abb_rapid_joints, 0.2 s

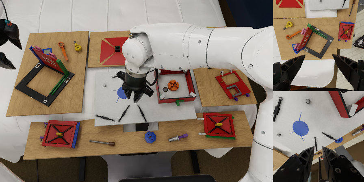R joints 31 -83 -41 -86 -127 3 -62, 358 44 121, -19 15 -97, -61 -79 0, 23. L joints -45 -56 82 -53 -59 -13 -80, 478 447 249, 0 0 -100, -100 -2 0, 83. Camera 89 34 735, 44 -2 -90, -4 -100 0
T_ROB_R: MoveAbsJ [30.9,-82.6,-41.3,-86.4,-127.0,2.5,-62.0], vmax, fine, tool0;
T_ROB_R: g_MoveTo 22.6;
T_ROB_L: MoveAbsJ [-44.6,-55.9,82.4,-52.8,-59.4,-13.1,-80.5], vmax, fine, tool0;
T_ROB_L: g_MoveTo 82.6;

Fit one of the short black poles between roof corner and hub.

T_ROB_R: MoveAbsJ [26.5,-86.5,-40.6,-84.8,-129.1,5.2,-59.5], vmax, fine, tool0;
T_ROB_R: g_MoveTo 22.2;
